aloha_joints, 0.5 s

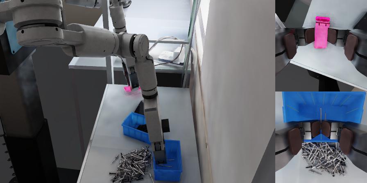R joints 12 94 -31 -73 -77 -60 -115, 583 -152 19, 17 2 -99, 10 -100 0, 13. L joints 17 65 140 103 -68 -125 91, 409 287 27, 15 7 -99, 42 -91 0, 27. Camera 615 -937 830, -12 82 -55, 99 15 0
[0.293, 1.138, 2.436, 1.792, -1.190, -2.180, 1.589, 0.26, 0.206, 1.639, -0.533, -1.268, -1.350, -1.055, -2.002, 0.13]

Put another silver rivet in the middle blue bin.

[0.223, 1.209, 2.451, 1.712, -1.206, -2.178, 1.685, 0.26, 0.211, 1.637, -0.528, -1.273, -1.349, -1.060, -1.998, 0.27]
